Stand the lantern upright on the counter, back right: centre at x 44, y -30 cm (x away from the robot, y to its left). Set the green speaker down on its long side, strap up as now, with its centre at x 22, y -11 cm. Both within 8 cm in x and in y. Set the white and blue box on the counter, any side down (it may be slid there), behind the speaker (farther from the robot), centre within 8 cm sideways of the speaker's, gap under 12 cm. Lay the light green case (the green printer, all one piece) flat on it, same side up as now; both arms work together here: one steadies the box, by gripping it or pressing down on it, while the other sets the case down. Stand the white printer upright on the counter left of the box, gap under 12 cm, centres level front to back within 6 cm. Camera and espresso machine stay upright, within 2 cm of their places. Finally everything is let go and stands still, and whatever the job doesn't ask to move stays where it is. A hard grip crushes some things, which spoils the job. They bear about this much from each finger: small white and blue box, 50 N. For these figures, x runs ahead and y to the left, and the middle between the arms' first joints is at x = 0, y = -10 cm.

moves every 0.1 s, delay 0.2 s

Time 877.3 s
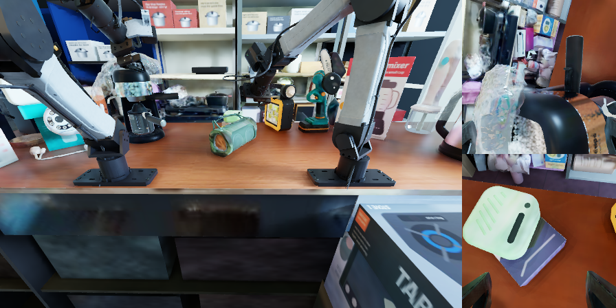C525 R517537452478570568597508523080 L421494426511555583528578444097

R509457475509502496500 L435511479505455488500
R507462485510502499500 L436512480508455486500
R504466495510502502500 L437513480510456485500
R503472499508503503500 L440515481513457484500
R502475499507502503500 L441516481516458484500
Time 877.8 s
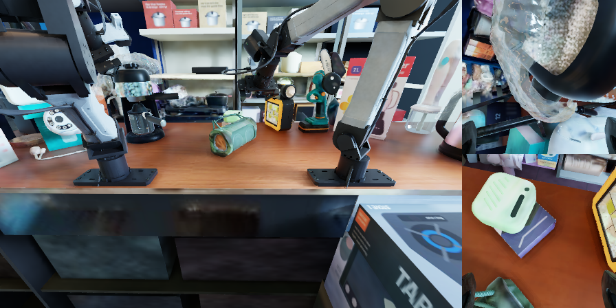C525 R519530442484571569597499524098 L394497418468549581561576478097

R501475499507502503500 L444517482520460484500
R501475499508502503500 L445517481523461484500
R500477499507501503500 L448518482527463483500
R500484500505501502500 L449518483529465483500
R499492501 L449522485532467482500
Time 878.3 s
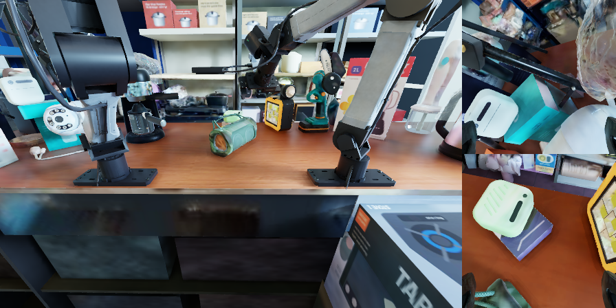C525 R520527442485568572597498523098 L371501412437536569571562533097

R498496501 L449526486533469482500
R498497501 L451527486534472482500
R498497502 L453527485534474483500
R498497501 L462523486529479486500
R498498501 L471521488523483489500
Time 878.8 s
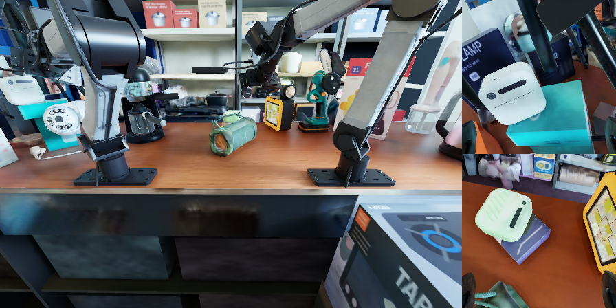C525 R520525442485566574598498522098 L350505410418519554557526578097

R498498501 L483516490514489492500
R499498501 L491509491508493495500
R499498501 L496505492503495497500
R499498501 L497504493501496499500
R499498501 L497504494500496499500
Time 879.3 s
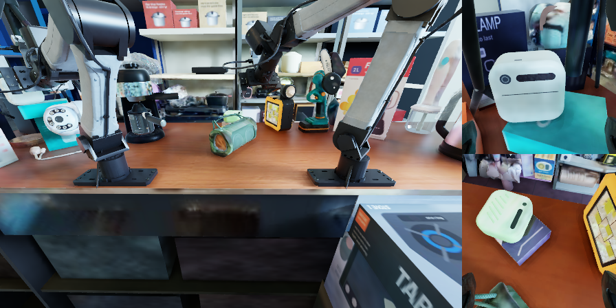C525 R520524442485566574598498522098 L341511408413516547547500588097

L497504494500496499500
L497504495499497499500
L498504496
L499503498
hold
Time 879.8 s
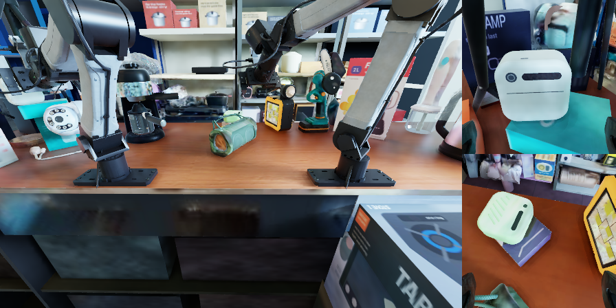C525 R520524442484565574598498522098 L341512407412517544545499589097

hold
hold
hold
L493504503
L487506505
L481506508501500501500
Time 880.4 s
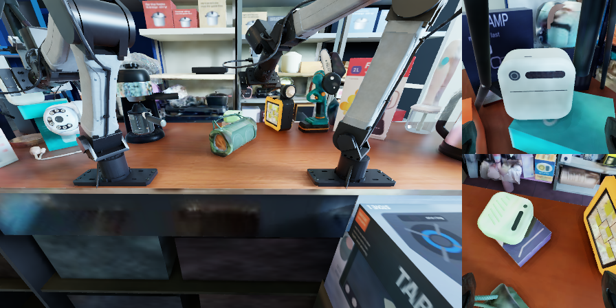C525 R520524442484565574598498522098 L340512406412517543544499590097

L479503511
L480499512501502503500
L480495513501502503500
L486486511502502504500
L491480509503502505500
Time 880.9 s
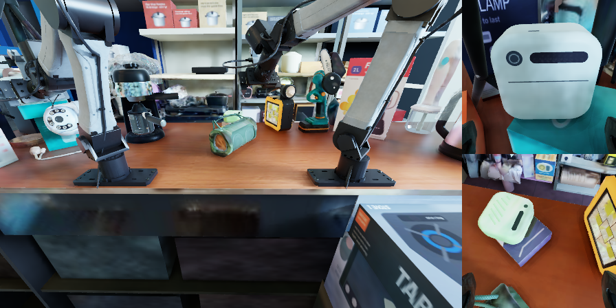C525 R520524442484565574598499522098 L333521408411521541542499591097

L494477507503502506500
L494477507503502505500
L495479507503502505500
L495479506503502505500
L497485505502502504500
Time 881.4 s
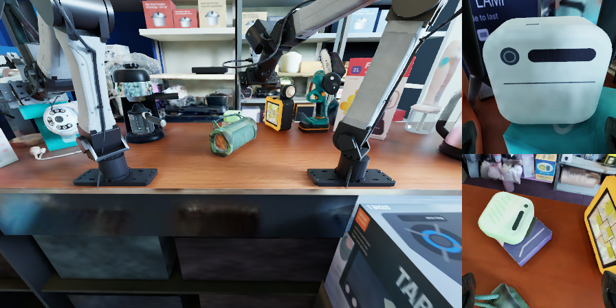C525 R520524442484565574598499522098 L331521409411521541542499591097

L498491503
L499496502
L500498501
hold
hold
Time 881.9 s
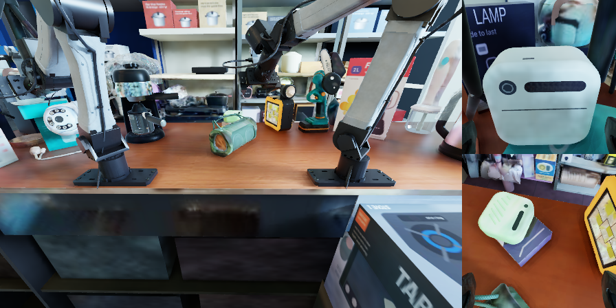C525 R520524442484565574598499522098 L330517411411517543543499590097

L495500503
L491500507
L487504508
L487506508
L487507507
L487507506
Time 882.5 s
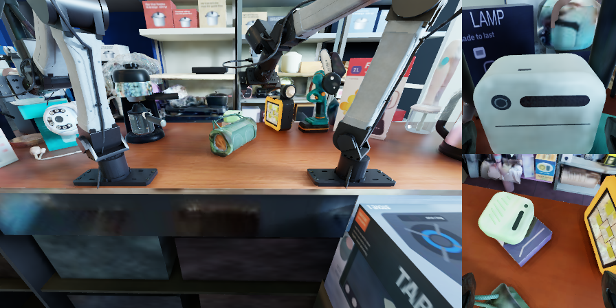C525 R520524442484565574598499522098 L327517413411516543543499590097

L492504503
L496503501
hold
hold
hold
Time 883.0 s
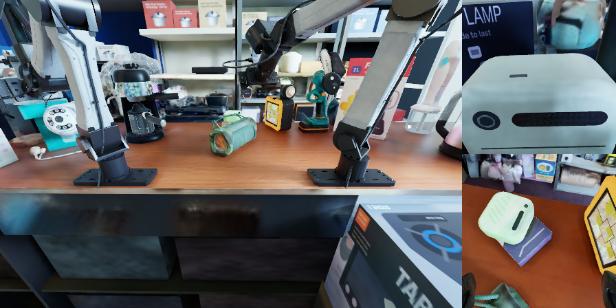C525 R520524442484565574598499522098 L323519415411516543543499590097

hold
L500501500500500500476
L500500500500500500476
L500500500500500499489
L500500500500500499490
L500500500500500500490
hold
L502494499
L503487498
L514483493
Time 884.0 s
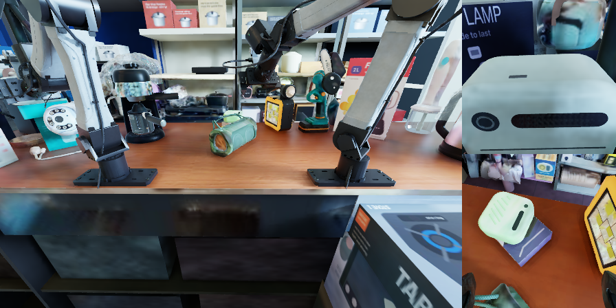C525 R520524442484565574598499522098 L323519415411517543543499590084

L525479488
L529478486502500503490
L529485486
L520498491
L513505495
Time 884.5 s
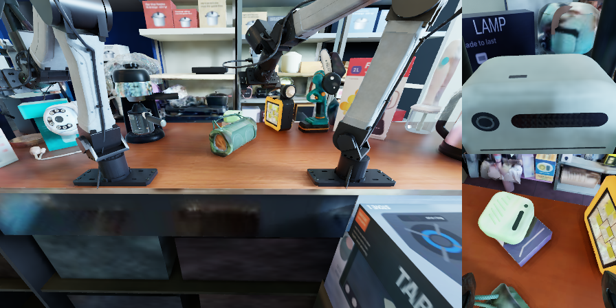C525 R520524442484565574598499522098 L328512411411516543543499590084

L508508498
L508508498
L508507498
L508507498
L506504499
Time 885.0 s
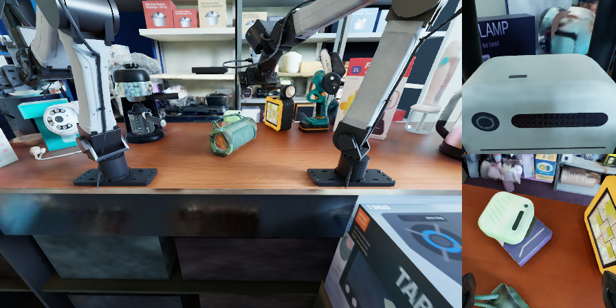C525 R520524442484565574598499522098 L331511410411516543543499590084

L503500500
hold
hold
hold
hold
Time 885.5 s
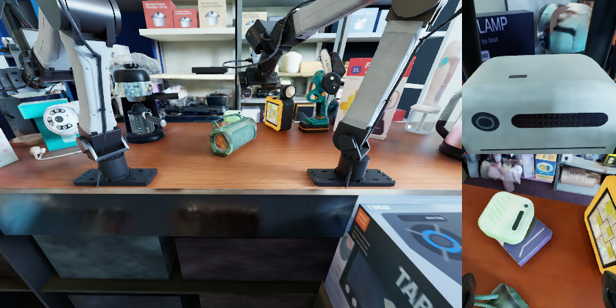C525 R520524442484565574598499522098 L332512410411516543544499590084

L511493496503496501490
L522486492506492502490
L541472487511488505490
L551462482514483508490
L558456484514485509490
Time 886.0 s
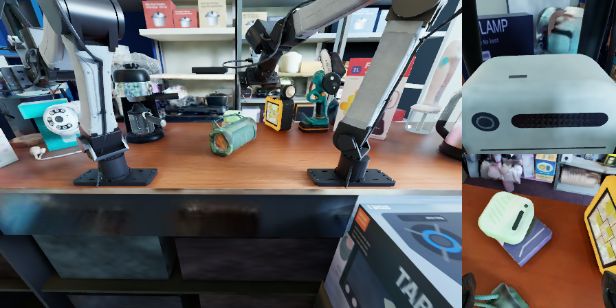C525 R520524442484565574598499522098 L338509410410514542542497591084

L559455485513486508490
L558459493508492505490
L558460500503497503490
L559457508500504503490
L561453513500510504490
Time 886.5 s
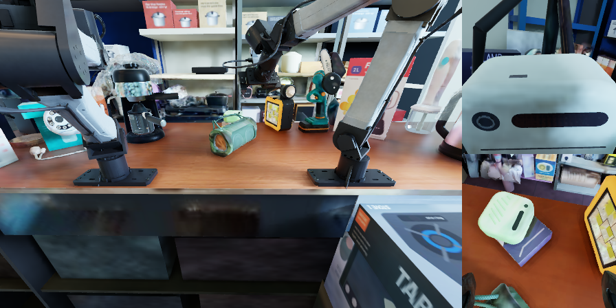C525 R520524442484565574598499522098 L368492412409496542542486590084

L564460516499517505490
L566469520497522506490
L570477524495526507490
L573481528494528509490
L577490533493528511490
